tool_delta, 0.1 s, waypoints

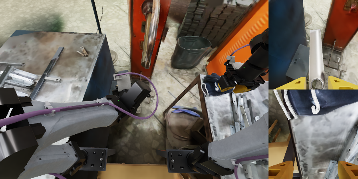R 397 423 213, -2 98 -20, 99 -1 -12, 45. L -54 474 264, -17 54 82, 98 -2 21, 19. Camera 539, -1 89 45, 100 1 0

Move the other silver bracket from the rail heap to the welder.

R500561510507501490501 L520431517515503491494
